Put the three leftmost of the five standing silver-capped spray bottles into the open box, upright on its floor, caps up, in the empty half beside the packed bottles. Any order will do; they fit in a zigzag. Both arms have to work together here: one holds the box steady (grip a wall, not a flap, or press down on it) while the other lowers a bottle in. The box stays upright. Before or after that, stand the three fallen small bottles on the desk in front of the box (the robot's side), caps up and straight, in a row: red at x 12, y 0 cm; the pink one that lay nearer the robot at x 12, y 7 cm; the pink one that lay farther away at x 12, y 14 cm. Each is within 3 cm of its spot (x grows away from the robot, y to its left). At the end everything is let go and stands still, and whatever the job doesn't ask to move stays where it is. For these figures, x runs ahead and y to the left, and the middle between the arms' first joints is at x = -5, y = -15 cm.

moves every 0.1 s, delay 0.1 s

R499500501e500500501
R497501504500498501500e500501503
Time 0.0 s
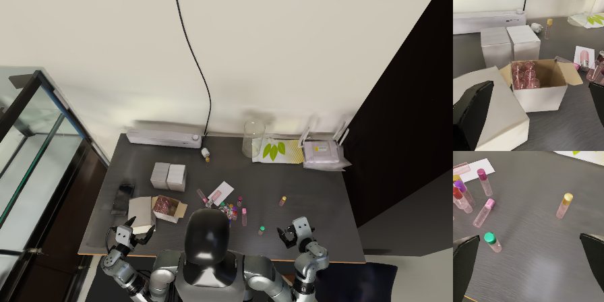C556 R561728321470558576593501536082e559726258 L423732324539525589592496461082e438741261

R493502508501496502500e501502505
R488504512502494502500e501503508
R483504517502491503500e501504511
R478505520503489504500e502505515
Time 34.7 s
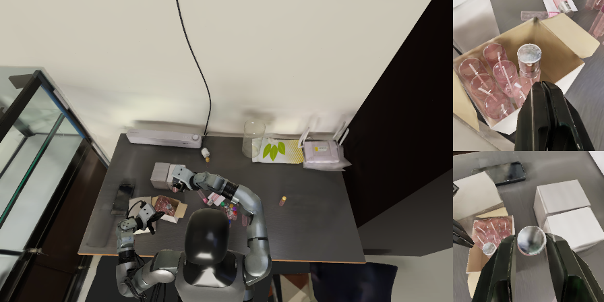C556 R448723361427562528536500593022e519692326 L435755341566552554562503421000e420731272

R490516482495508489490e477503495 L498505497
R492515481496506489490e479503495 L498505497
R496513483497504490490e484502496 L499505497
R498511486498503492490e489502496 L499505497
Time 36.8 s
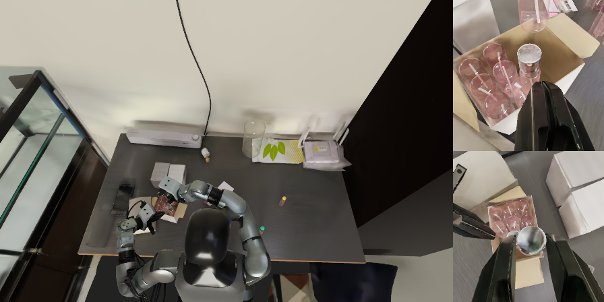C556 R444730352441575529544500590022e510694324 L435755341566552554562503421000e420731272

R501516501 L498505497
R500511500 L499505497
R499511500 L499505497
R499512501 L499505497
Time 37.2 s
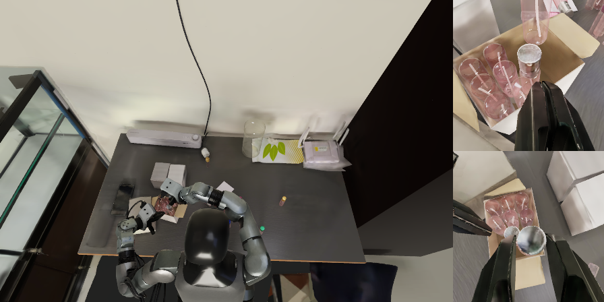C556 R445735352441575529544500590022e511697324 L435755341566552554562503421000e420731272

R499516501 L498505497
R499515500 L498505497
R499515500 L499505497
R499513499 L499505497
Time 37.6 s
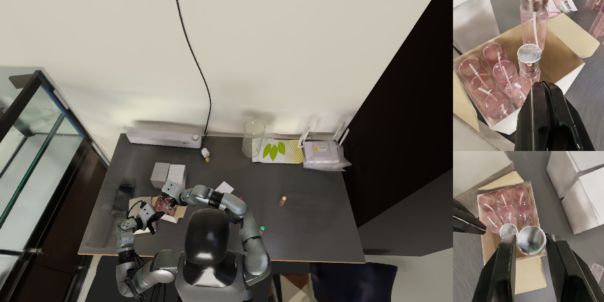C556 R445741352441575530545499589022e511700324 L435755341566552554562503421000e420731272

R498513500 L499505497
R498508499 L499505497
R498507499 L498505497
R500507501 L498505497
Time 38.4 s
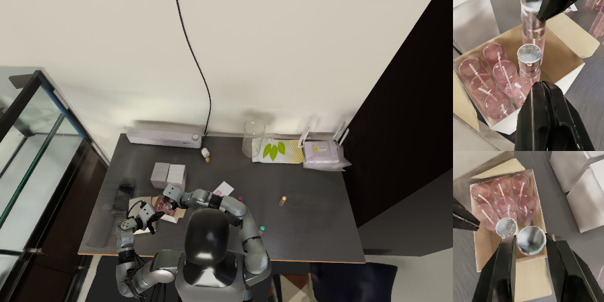C556 R445747352441575530545499590022e511704323 L435755341566552554562503421000e420731272

R500506500 L499505497
R500506500 L498505497
R499506500 L498505497
R499505500 L499505497
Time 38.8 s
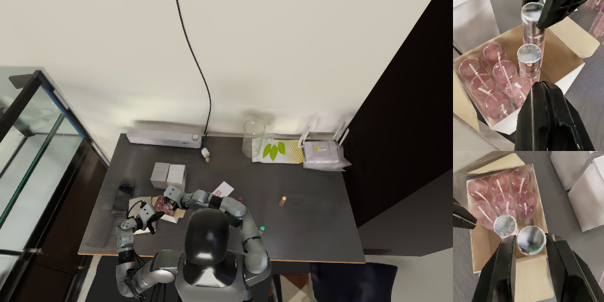C556 R445749352441575530545499589022e511705323 L435755341566552554562503421000e420731272

R499505500 L499505497
R500505500 L499505497
R500505500 L499505497
R499505500 L499505497
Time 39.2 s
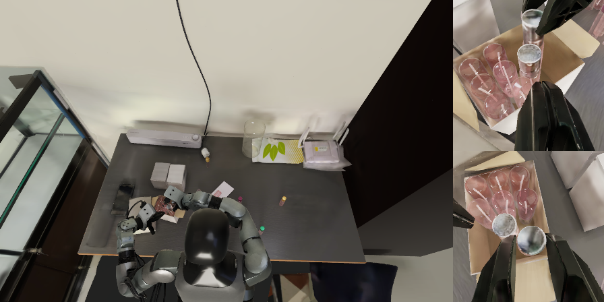C556 R445751352441575530545499589022e511706323 L435755341566552554562503421000e420731272

R499505500 L498505497
R499505500 L498505497
R500505500 L498505497
R499505499 L499505497
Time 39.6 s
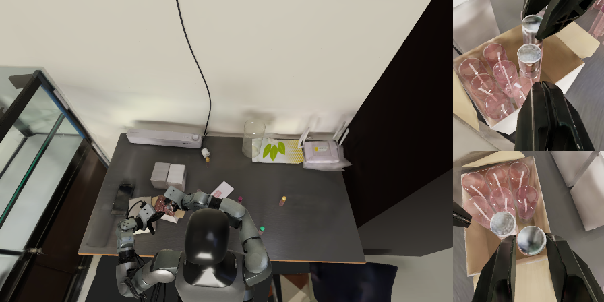C556 R445752353441575530545499589022e511707323 L435755341566552554562503421000e420731272

R499504499 L499505497
R499502499 L499505497
L499505497
L499505497
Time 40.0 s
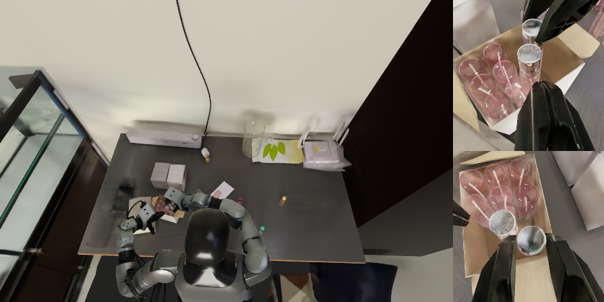C556 R445753352441575530545500589022e510707323 L435755341566552554562503421000e420731272

L499505497
L499505497
L498505497
L498505497
L498505497
L499505498
L499505498
L499505497
L499505497
L499505497
R500500500500500500514 L498505497
R500500500500500500506 L499505497
L499505497
L499505497
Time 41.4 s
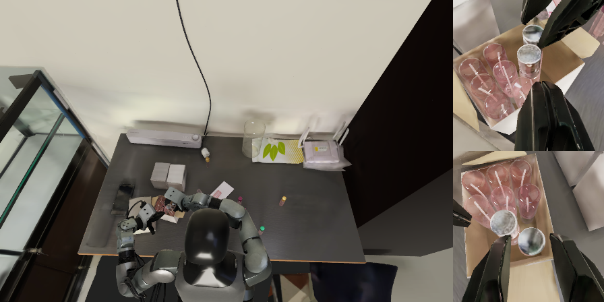C556 R444753352441575530545500590029e510707323 L435755341566552554562503421000e420731272

L498505497
L498505497
L498505497
R500495500 L499505497
R500489500 L499505497
R500483500 L499505497
R499479500 L498505497
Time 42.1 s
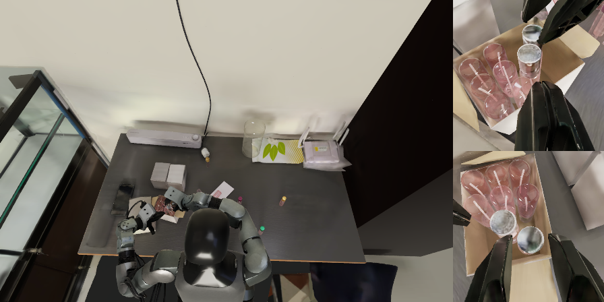C556 R445751352441575530545499589028e510706323 L435755341566552554562503421000e420731272

R499485500 L498505497
R499491499 L499505497
R499495500 L499505497
R499496500 L499505497
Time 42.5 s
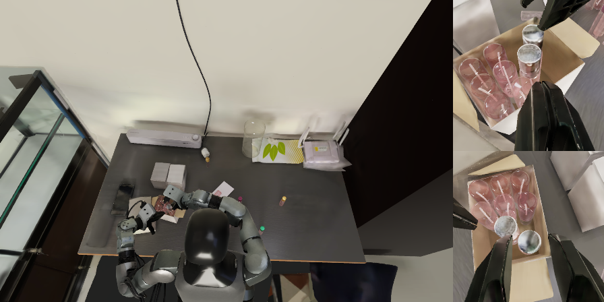C556 R445748352441575530545499590028e511704323 L435755341566552554562503421000e420731272

R500496501 L499505497
R499496501 L498505497
R499497500 L498505497
R499498500 L499505497
L499505497
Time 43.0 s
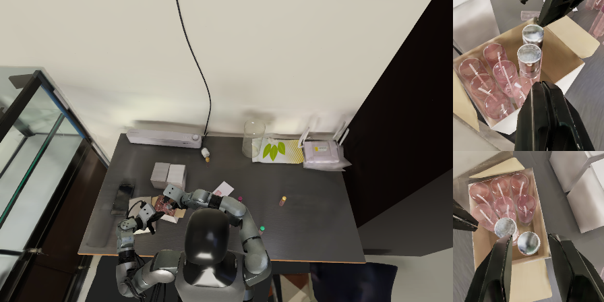C556 R445747353441575530545499589028e511704323 L435755341566552554562503421000e420731272

L499505497
L499505497
L499505497
L499505497
L499505497
R502500501500500501500e503502501 L498505497
R506500503499500503500e510505502 L498505497
R512500506498500507500e521510504 L499505497
R520500509498500510500e532515504 L499505497
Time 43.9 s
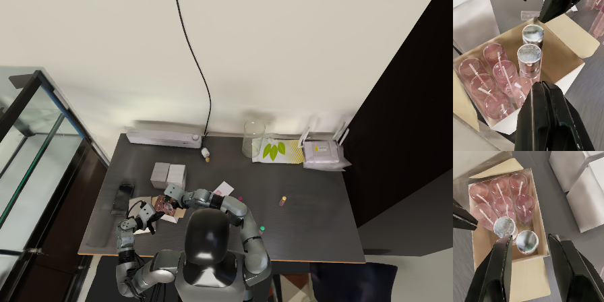C556 R447747354439574529545503589028e515706324 L435755341566552554562503421000e420731272

R527499510499499513500e541519502 L499505497
R533497507501498514500e548521497 L499505497
R539497504503498513500e553522491 L498505497
R544496497505497512500e555520484 L498505497
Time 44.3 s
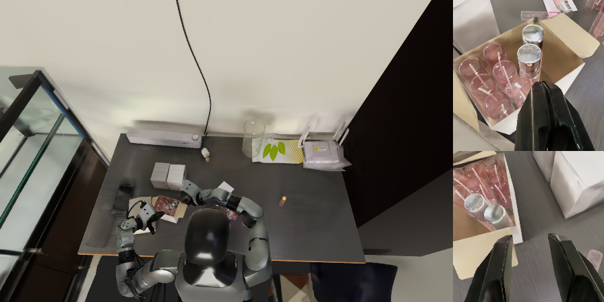C556 R461749357429565529546511588028e531712322 L435755341566552554562503421000e420731272

R546496490507495510500e555518477 L499505497
R546496482509493507500e553513471 L499505497
R542495474509491504500e548508468 L499505497
R537496469509490502500e542502467 L499505497
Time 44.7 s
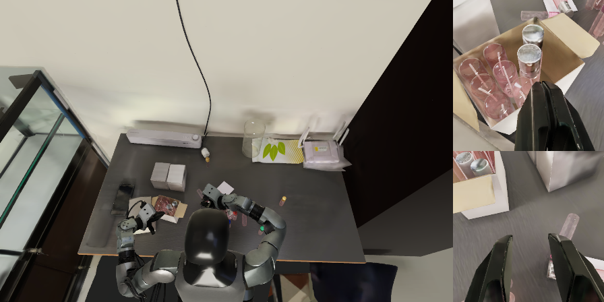C556 R480750353424558530542508591028e550717313 L435755341566552554562503421000e420731272

R531496466508490500500e535498468 L498505497
R524497467506490498500e527496472 L498505497
R516497472505491498500e519495478 L498505497
R509498481503493499500e511496486 L499505497
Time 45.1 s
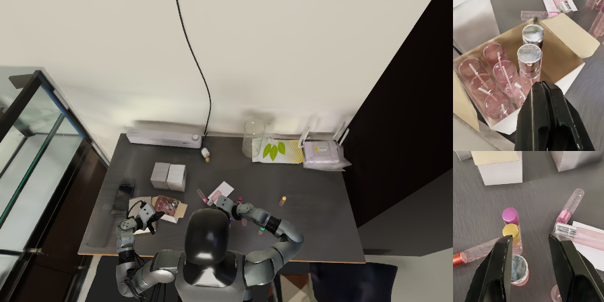C556 R489750343422557526533502594028e560717304 L435755341566552554562503421000e420731272

R504499490502497500500e506498493 L499505498
R500500495 L499505497
R500501497 L498505497
R501502498 L499505497
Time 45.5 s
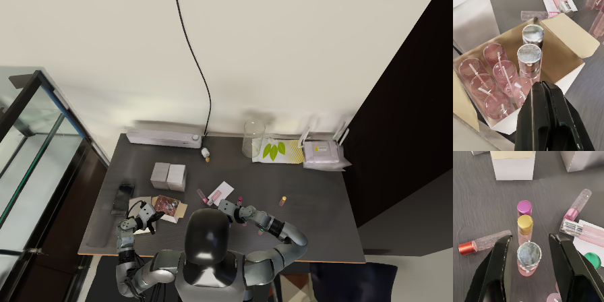C556 R491749339421557524529499596028e562716302 L435755341566552554562503421000e420731272

R501502498 L498505497
R501502498 L499505497
R501501499 L499505497
L499505497
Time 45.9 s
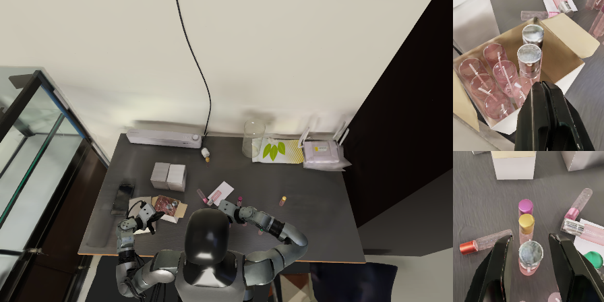C556 R491749339421557524529500596028e563716301 L435755341566552554562503421000e420731272

L498505497
L498505497
L498505497
L499505498
L499505498
L499505497
R500503500500499500506 L499504497
R500505500500500500506 L499505497
R500507500 L499505497
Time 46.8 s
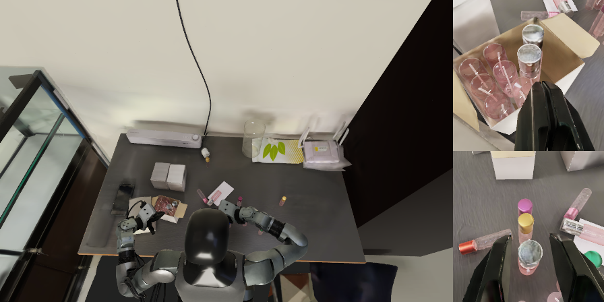C556 R491750339421557525529498596033e563716301 L435755341566552554562503421000e420731272

R499507499 L498505497
R499507500 L498505497
R499506500 L499505497
R500507499 L499505497
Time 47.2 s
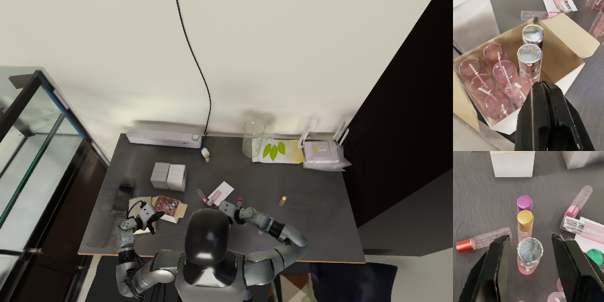C556 R491752339422557525529499596033e562717301 L435755341566552554562503421000e420731272

R499506499 L499505497
R499506499 L498505497
R499506499 L499505497
R499507499 L498505497
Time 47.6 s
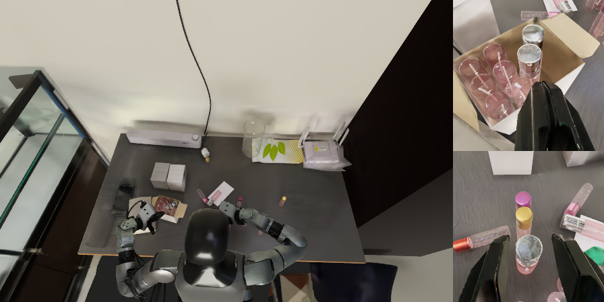C556 R491753340422557525530498595033e562718300 L435755341566552554562503421000e420731272

R499507499 L499505497
R499507499 L499505497
R499506499 L499505497
R499504498 L499505497
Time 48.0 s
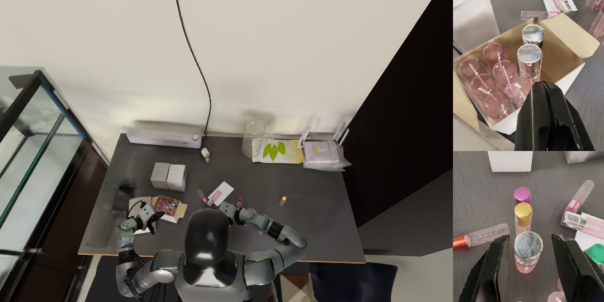C556 R491755340422557525530498595033e562718300 L435755341566552554562503421000e420731272

R499503498 L499505497
R499502498 L499505497
R499502498 L498505497
R499502498 L498505497
L499505497
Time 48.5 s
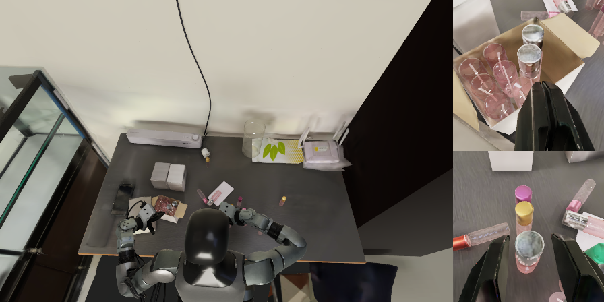C556 R491755339422557525530499596033e562719300 L435755341566552554562503421000e420731272

L499505497
L499505497
L499505497
L499505497
L498505497
L498505497
L499505497
R500500500500500500479 L499505497
R500500500500500500479 L499505497
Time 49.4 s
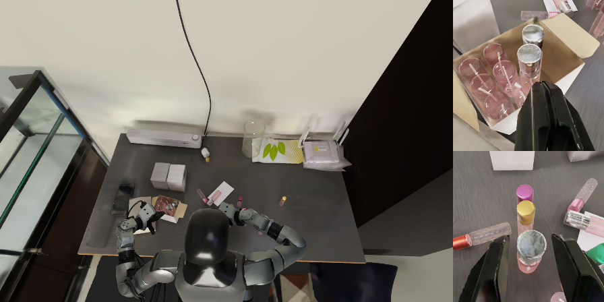C556 R491755339422557525529499596025e562719300 L435755341566552554562503421000e420731272

R500500500500500500487 L498505497
R500500500500500500491 L498505497
R500500500500500500491 L498505497
R500500500500500500491 L499505497
R500494500 L499505497
R500488500 L499505497
R500482500 L499505497
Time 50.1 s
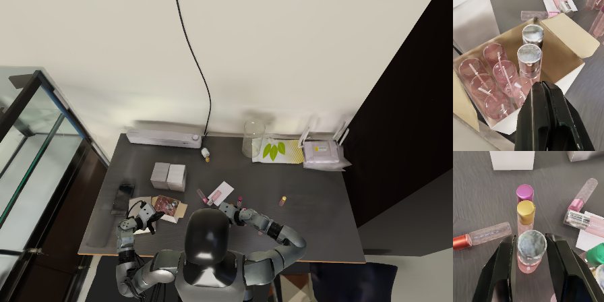C556 R491755339422558524529500596022e562718300 L435755341566552554562503421000e420731272

R499478501 L499505497
R499479502 L499505497
R500481502 L498505497
R500481502 L498505497
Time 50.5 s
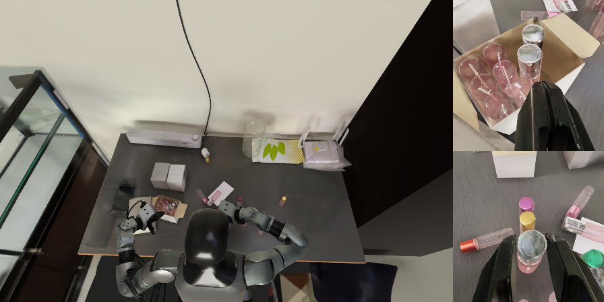C556 R491749339422557524529500596022e563715302 L435755341566552554562503421000e420731272

R500480501 L499505497
R500479501 L499505497
R500479501 L499505497
R500480502 L499505497
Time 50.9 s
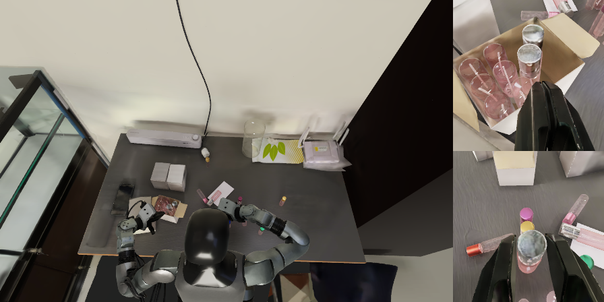C556 R491743339422557524529500596022e563713303 L435755341566552554562503421000e420731272

R500482502 L499505497
R501482502 L499505497
R501481502 L498505497
R500480502 L498505497
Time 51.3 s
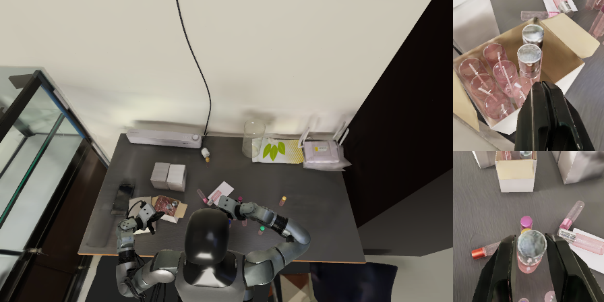C556 R491737339422557523529500596022e564710304 L435755341566552554562503421000e420731272

R500480502 L499505497
R501480502 L499505497
R501482502 L499505497
R501488502 L498505497
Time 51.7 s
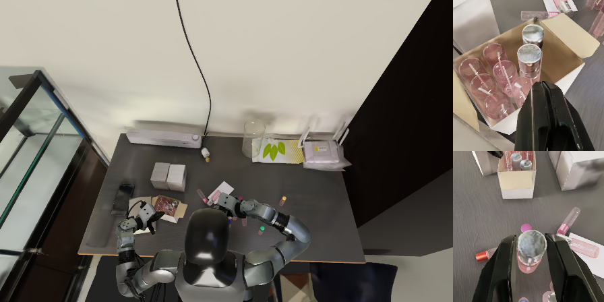C556 R491732339421557523528500596022e564707305 L435755341566552554562503421000e420731272

R501493502 L498505497
R501496503 L499505497
R501496503 L499505497
R501497503 L499505497
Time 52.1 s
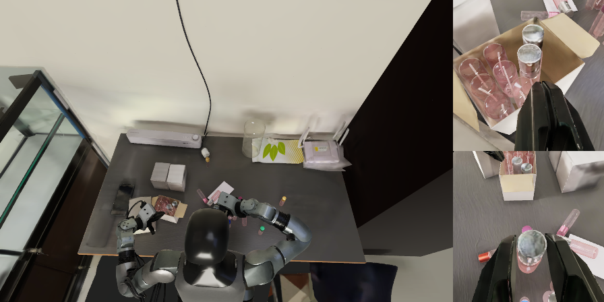C556 R491731339422558523528500596022e564706305 L435755341566552554562503421000e420731272

R501496503 L499505497
R500497502 L499505497
R500498502 L498505497
L498505497
L499505497
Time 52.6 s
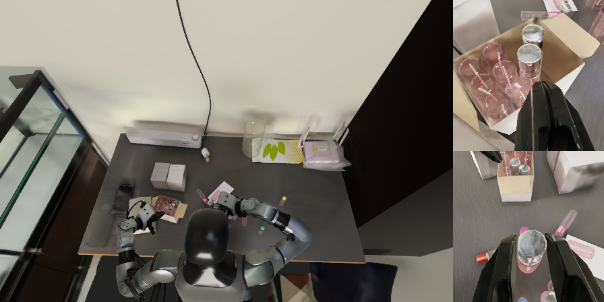C556 R491730339421557524529499596022e563706306 L435755341566552554562503421000e420731272

L499505497
L499505497
L499505497
R499499502e499501501 L499505497
R494498506501502502490e496503505 L498505497
R488496512501504504490e491507510 L498505497
R481496517500506506490e485511515 L499505497
R475496520499506506490e479513520 L499505497
R470497522499507506490e473513522 L499505497
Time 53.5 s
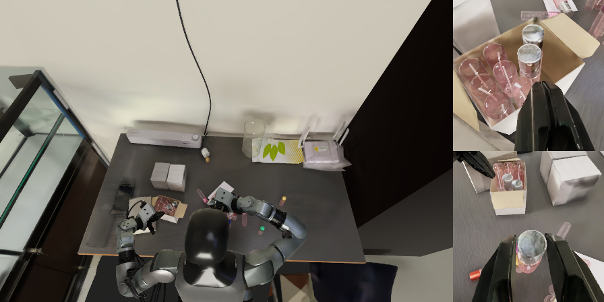C556 R486728344419552528533499594022e559708309 L435755341566552554562503421000e420731272

R464497521498508505490e467513523 L498505497
R460499518497508504490e461511523 L498505497
R456502512497507502490e457509521 L499505497
R455505507497506499490e454506517 L499505497
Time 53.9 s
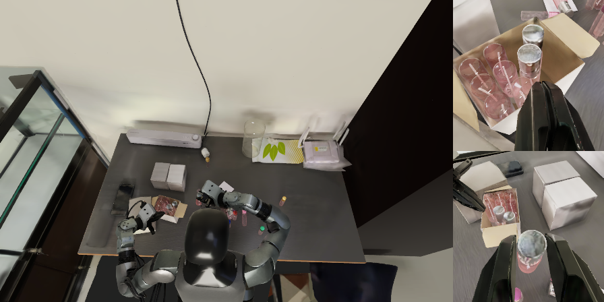C556 R470725351418546535541504591022e545713318 L435755341566552554562503421000e420731272

R454507500497504497490e452504514 L499505497
R455508494497503495490e452501510 L499505497
R457509489498502493490e454499505 L499505497
R461510484499500492490e457498502 L498505497
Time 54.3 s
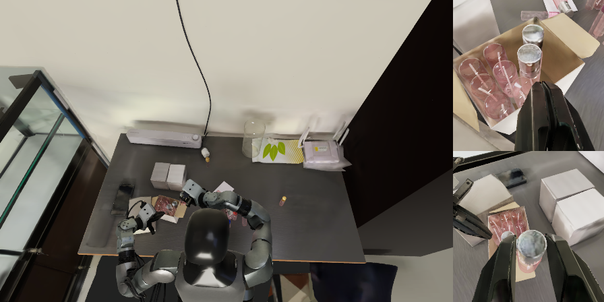C556 R453727350421550537545505589022e529714323 L435755341566552554562503421000e420731272

R467510482500500492490e463498498 L498505497
R474509483501499493490e470498497 L499505497
R481507485502499494490e477497496 L499505497
R488506488502499495490e485498497 L499505497
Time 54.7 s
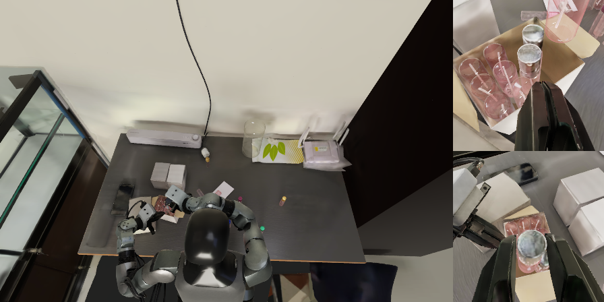C556 R442729345425555537545502589022e517713323 L435755341566552554562503421000e420731272

R494503493502499497490e492499499 L499505497
R497502495 L499505497
R497501495 L499505497
R497500495 L498505497
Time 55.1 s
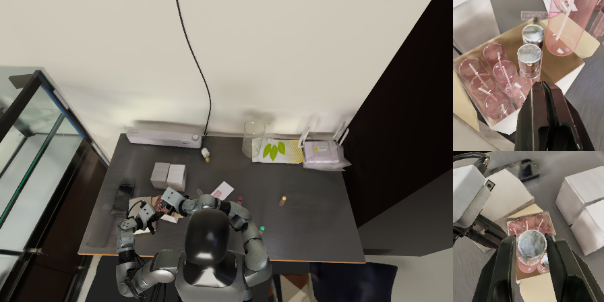C556 R441730344427557538546500589022e515713322 L435755341566552554562503421000e420731272

R498500496 L498505497
R498500496 L499505497
R498500496 L499505497
R498500497 L499505497
R499499498 L499505497
L498505497
